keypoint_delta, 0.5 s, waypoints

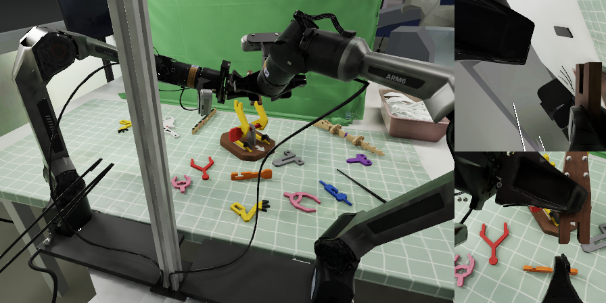R 79 243 618, -11 66 74, 99 -2 16, 43. L 58 260 688, 97 20 -16, -8 83 54, 8. Camera 531, 0 54 84, 100 0 0

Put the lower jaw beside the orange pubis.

R495529534501500501492501500 L500499500501493497500505505
